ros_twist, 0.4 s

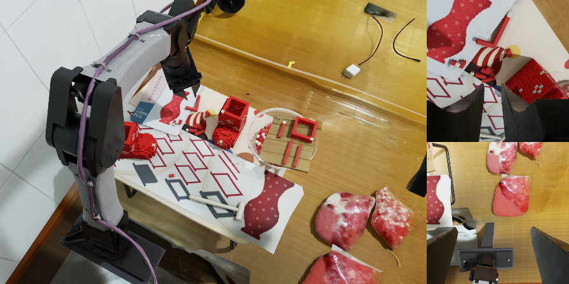R 277 -279 312, 50 -2 -86, -3 -100 0, 87. L 395 239 105, 28 3 -96, 68 -71 17, 19. Camera -20 -21 800, 41 18 -89, 44 -90 1

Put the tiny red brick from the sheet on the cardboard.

right_twist: {linear: {x: 0.000, y: 0.000, z: 0.000}, angular: {x: 0.00, y: 0.00, z: 0.00}}
right_gripper: {position: 0.087}
left_twist: {linear: {x: 0.053, y: -0.063, z: -0.061}, angular: {x: -0.05, y: 0.13, z: 0.20}}
left_gripper: {position: 0.019}
